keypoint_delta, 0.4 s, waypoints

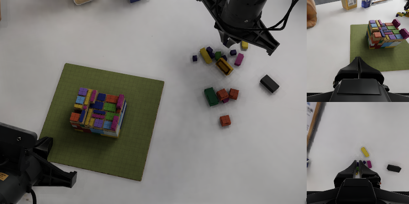R 125 657 415, -4 99 12, 75 11 -65, 6. L -201 674 216, 22 68 70, 96 0 -29, 0. Camera 688, -2 92 40, 100 2 0

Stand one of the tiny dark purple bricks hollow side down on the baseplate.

R457481526453464566448474588 L500502499498505495498506495
